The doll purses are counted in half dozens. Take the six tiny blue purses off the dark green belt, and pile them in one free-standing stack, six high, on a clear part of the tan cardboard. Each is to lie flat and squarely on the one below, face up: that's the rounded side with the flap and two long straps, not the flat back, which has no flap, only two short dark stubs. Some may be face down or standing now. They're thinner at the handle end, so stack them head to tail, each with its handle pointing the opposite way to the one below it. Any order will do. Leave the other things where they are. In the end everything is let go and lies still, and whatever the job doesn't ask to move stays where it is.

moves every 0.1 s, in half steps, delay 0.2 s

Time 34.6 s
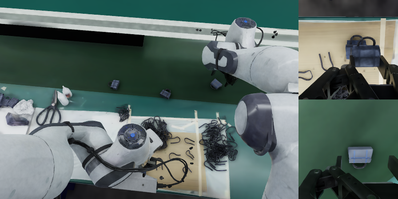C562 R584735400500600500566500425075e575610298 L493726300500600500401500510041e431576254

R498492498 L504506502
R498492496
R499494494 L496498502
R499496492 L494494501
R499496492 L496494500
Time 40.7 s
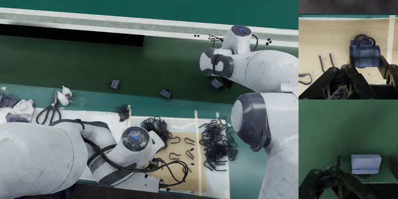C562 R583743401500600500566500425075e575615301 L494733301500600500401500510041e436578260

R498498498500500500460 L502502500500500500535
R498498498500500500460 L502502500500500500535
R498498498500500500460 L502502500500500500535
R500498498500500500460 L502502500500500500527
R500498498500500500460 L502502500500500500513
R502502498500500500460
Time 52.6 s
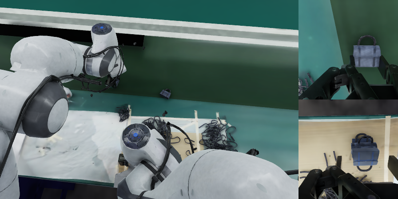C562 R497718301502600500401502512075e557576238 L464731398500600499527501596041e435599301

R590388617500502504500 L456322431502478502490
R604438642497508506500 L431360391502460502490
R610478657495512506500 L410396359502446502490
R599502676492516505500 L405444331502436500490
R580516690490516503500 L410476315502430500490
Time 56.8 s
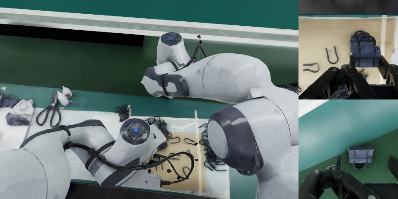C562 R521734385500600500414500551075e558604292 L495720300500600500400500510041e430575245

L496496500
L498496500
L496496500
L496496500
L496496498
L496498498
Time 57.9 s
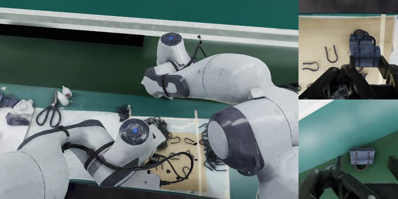C562 R521734384501600500414501551075e558604292 L494719301500600501400500510041e429575244

hold
R500506502 L502504498
R500514502 L500508498
R500528502 L500518498
R502542502500498502500 L500526498
R500550504 L502530500
R501556508 L506534501
R499550512 L510534501
R497542514 L512532501
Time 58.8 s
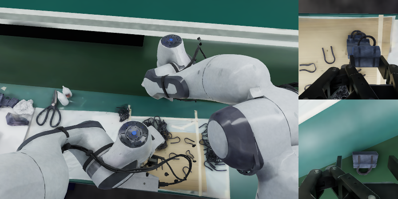C562 R521738382501600498414502551075e558605293 L493720300499600502400498510041e429575244

R499532516 L514530501494500497490
R500524518 L514526503494500497490
R500520520 L512524503494500497490
R500518520 L512522505496500496490
R500518520 L512522505
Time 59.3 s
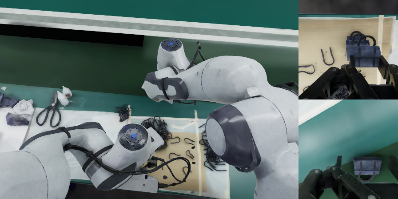C562 R521741382500600498414501551075e558606294 L493722300499600502401498510041e430575246

R500518520 L510520503
R499518516 L508518499
R499516514 L508512499
R499510510 L508504501
R499504508 L506498501
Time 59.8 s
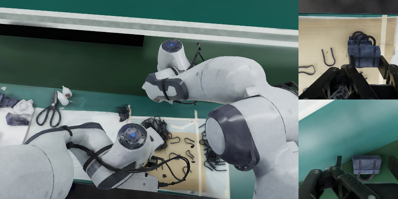C562 R521742383500600500414500551075e558607295 L494724300500600501400500509041e431576249

R498498504 L502496502
R498496500 L498496500
R500496496 L496496498
R500496496 L494496499
R501498494 L494496501
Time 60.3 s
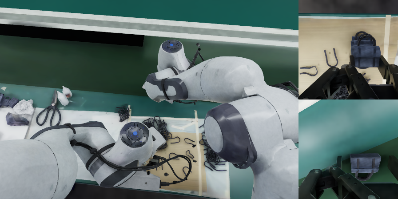C562 R521743385500600500413499550075e558609296 L495725301501600500400501510041e432576251

R502496496 L494496501
R502496496 L494496501
R502496496 L494496501
R502496496 L494496501
R502496496 L494496501
R502496496 L494496501
R502496496 L496496500
R502496496 L496496500
R502496496 L496496500
R502496496 L496496500
R502496496 L496496500
R502496496
R500498496
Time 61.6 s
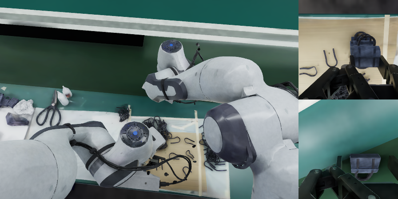C562 R521743385500600500413500550075e557609296 L495724301500600500401500510041e432576250

R500498496
R500500496
R500502496
hold
hold
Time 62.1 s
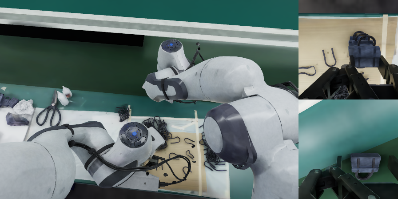C562 R521743385500600500413500550075e557608295 L494724301500600501401500510041e432576250

hold
hold
hold
R498500500500500500460 L504500500498500500535
R498500500500500500460 L504500500498500500535
R498500500500500500460 L504500500498500500535
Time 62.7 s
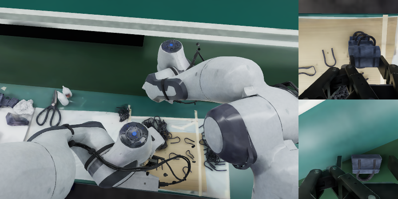C562 R521743384500600500413500550075e557608295 L494724301500600501401500510041e432576250

R500500500500500500460 L504500498498498500527
R500500502500500500460 L504500498498498500514
R500500502500500500460 L504500498
R500492500500500500460 L504492498
R500482500500500500460 L504484500
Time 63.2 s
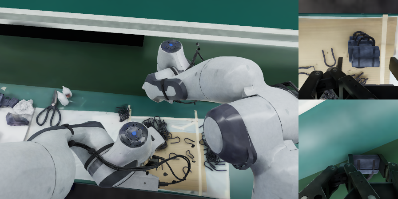C562 R521743384500600500413500550041e557608295 L494724301500600500400500510076e431576249

R500448500500500500460 L502450502
R500414498 L498420502
R501368490 L469384519
R500332480 L443362533506502499500
R503318446498496500490 L400366553508502499500
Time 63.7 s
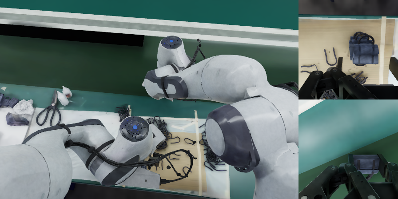C562 R521734386501600501414500550041e558603291 L494717301499600497400500509076e428576243

R507316415498492502490 L373382565508500499500
R517358366498486502490 L350412573506500498500
R526400329498482502490 L334438580
R525450301498478500490 L325458587
R520482288498476500490 L321468589504500506500
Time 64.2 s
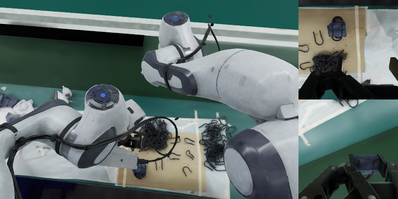C562 R522702369500600500410500544041e560586268 L472694314503600498401503510076e416577224

R494496290502476500490 L321470591505500508500
R471498298506476499490 L323470591503500508500
R440496312508476499490 L327466591503498508500
R417492322508474501490 L329464593503498508500
R400494338508474501490 L341468588501500510500
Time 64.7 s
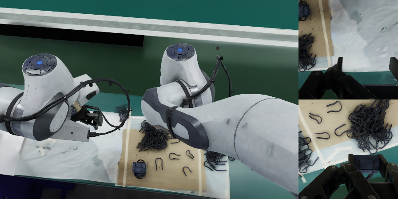C562 R518702330500600496405502531041e562576242 L441687330504600500401504510076e414578221

R391498351508474501490 L353476585499500510500
R399518374508478501490 L376486575497500510500
R407536394508480501490 L395496567495500510500
R432552430506486501490 L422506553493500511500
R452564460504490502490 L441510541493500511500
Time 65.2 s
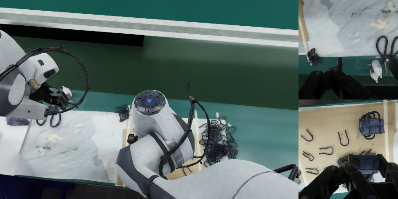C562 R501705304501600498401501514041e562575227 L421680340505600503401504510076e414578223

R469554487 L458514530495500510500
R474544502 L466514523495500510500
R473530508 L469514519495500510500
R473518512 L469514517497500510500
R475510514 L469514517497500510500
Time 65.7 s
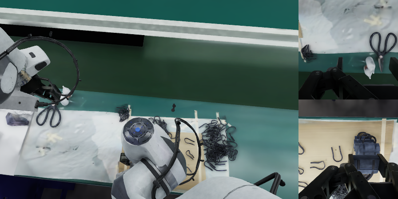C562 R498713297501600499400501509041e560575227 L417680343505600502401504510076e414576228

R475506514 L469514517497500510500
R475504514 L475514516497500508500
R479504514 L485510513497498506500
R485504511 L495508510
R491504509 L501502506
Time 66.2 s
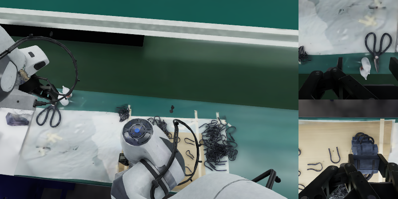C562 R496713298500600500401500510041e559575230 L414682344501600500401501510076e414576230

R497502506
L504496498
L502496496
R504498498 L502496496
R504496498 L500496496
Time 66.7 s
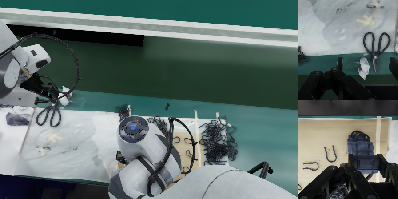C562 R494714299500600499401500510041e558575233 L414682345500600499401500510076e415575233

R504496498 L500496496
R504496498 L502496496
R504496498 L502496496
R504496498 L502496496
R504496498 L501496494
R504496498 L501498494
R504496498 L501500494
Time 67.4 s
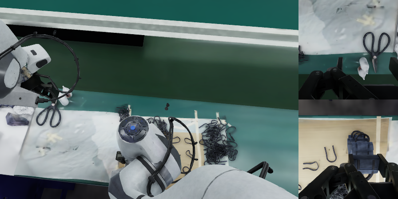C562 R494714299500600499401500510041e558575233 L414682346500600499400500509076e415575233

R504496498 L501502494
R504496498 L501504494
R504496498 L500502498
R504498498 L500502500
R504498498
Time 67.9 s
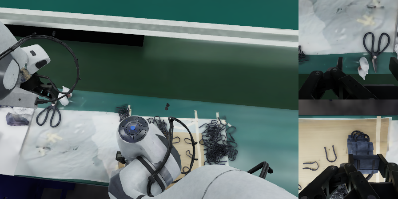C562 R494714299500600500401500510041e558575232 L414682345500600500400500509076e415576232

R504500498
hold
hold
hold
hold
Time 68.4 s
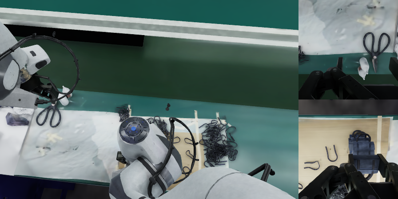C562 R495714299500600500401500510041e558575232 L414682345500600500400500509076e415576232

hold
R500504498
R500508498
R500518496
R498528496
R496532498
R494536501
R490534503
R488532503
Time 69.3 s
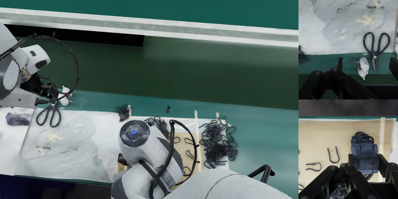C562 R496716298501600501401501510041e558575232 L414682345500600500400500509076e415576232

R486528505
R486524505
R486522505
R486520505
R486520505
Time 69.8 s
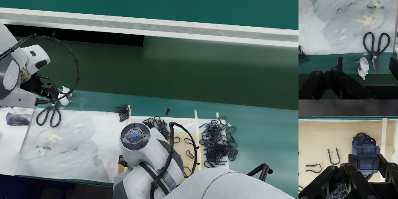C562 R496717297501600501401501510041e557575233 L414682345500600500400500509076e415576232

R488518505
R490514505
R493508507
R495502506
R498496504
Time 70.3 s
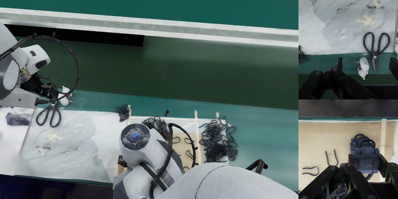C562 R495720298500600500401500510041e557576236 L414682345500600500400500509076e415576232

R500496500
R502494498
R504496498
R506496498
R506496499
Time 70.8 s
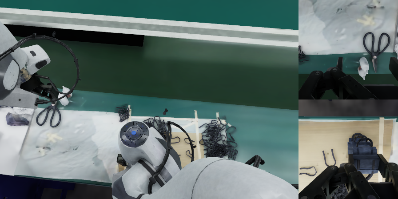C562 R494720298500600500401500510041e556576238 L414682345500600500400500509076e415576232

R506496499
R506496499
R506496499
R506496499
R506496499
R506496499
R506496499
R506496498
R506496498
R504498498
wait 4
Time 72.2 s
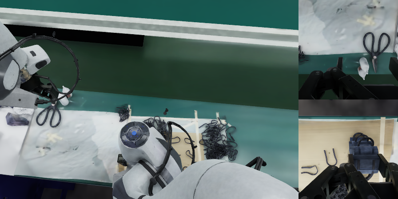C562 R495720298500600500401500510042e556576237 L414682345500600500400500509076e415576232

hold
R498500498500500500534
R498500498500500500534
R498500498500500500534
R498500498500500500528
R498500498500500500516
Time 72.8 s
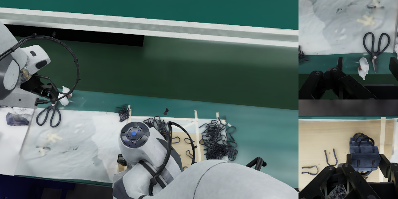C562 R495720298500600500401500510059e556576237 L414682345500600500400500509076e415576232

hold
R498492498
R498482498
R506450501
R510416505
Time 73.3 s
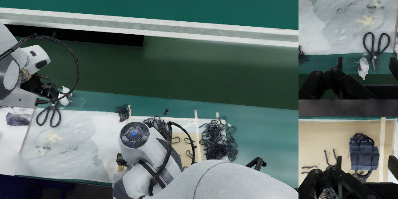C562 R495719298501600500401501510075e557576235 L414682345500600500400500509076e415576232

R550390518
R585376529
R630386541501498506500
R658406545501498506500
R674432545501498508500
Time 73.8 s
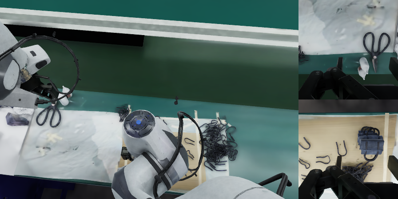C562 R505703302503600500401503511075e563576221 L414682345500600500400500509076e415576232

R683452547499496506500
R685462549501496506500
R689466552
R689468554
R689466556
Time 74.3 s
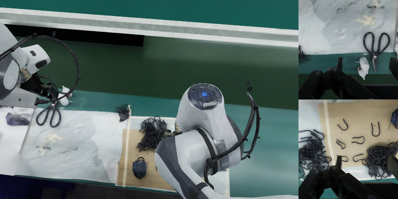C562 R538692311500600500401500512075e570578207 L414682345500600500400500509076e415576232

R685466557
R684462559
R669464558
R659470557496494500500
R633482553494494499500
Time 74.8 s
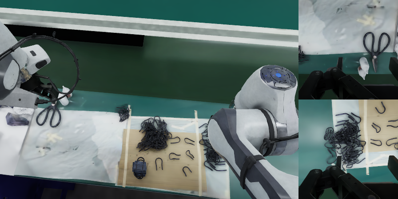C562 R575684320499600503401499512075e571578206 L414682345500600500400500509076e415576232

R613492549494496499500
R582502541494496499500
R559508533494496499500
R540510527494494499500
R530510522494494499500
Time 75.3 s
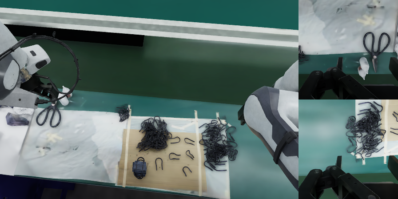C562 R589681324499600503401499512075e571577209 L414682345500600500400500509076e415576232

R526510518494494499500
R525510516494494499500
R525510516494496499500
R525510516494496499500
R521510514496496498500
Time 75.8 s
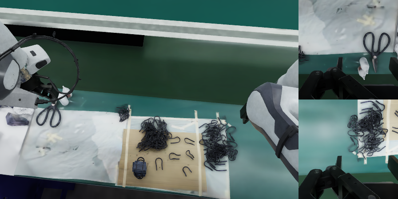C562 R590681325499600502401499512075e572576212 L414682345500600500400500509076e415576232

R515512511
R508510505
R502506502
hold
R498496498
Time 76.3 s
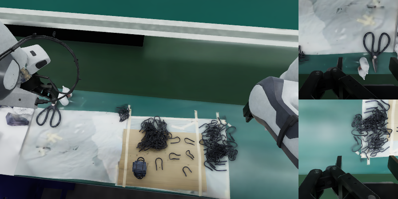C562 R593683327500600499400500510075e572576216 L414682345500600500400500509076e415576232

R498494498
R498496498
R498496496
R498496496
R498496496
R498496496
R498496496
R498498496
R498500496
R498502496
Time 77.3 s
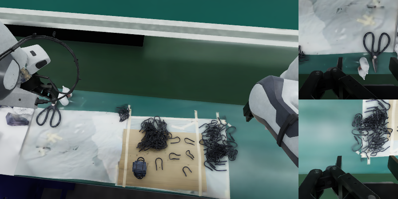C562 R593682328500600500400500510075e572576217 L414682345500600500400500509076e415576232

R498504496
hold
hold
hold
hold
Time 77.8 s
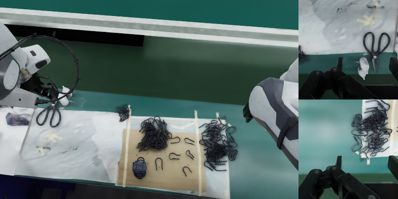C562 R593682327500600500400500510075e572576216 L414682345500600500400500509076e415576232

hold
hold
hold
hold
hold
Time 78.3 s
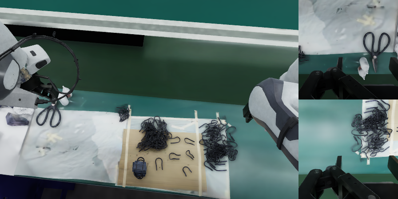C562 R593682327500600500400500510075e572576216 L414682345500600500400500509076e415576232

hold
hold
hold
hold
hold
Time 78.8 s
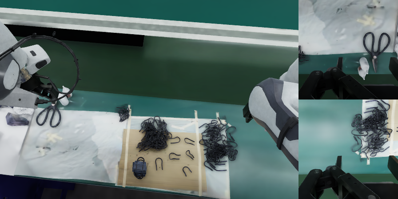C562 R593682327500600500400500510075e572576216 L414682345500600500400500509076e415576232

hold
hold
hold
hold
hold
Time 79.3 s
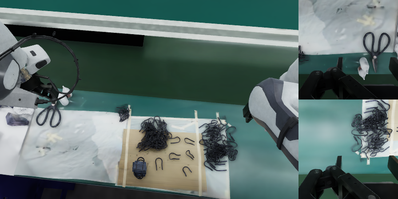C562 R593682327500600500400500510075e572576216 L414682345500600500400500509076e415576232

done
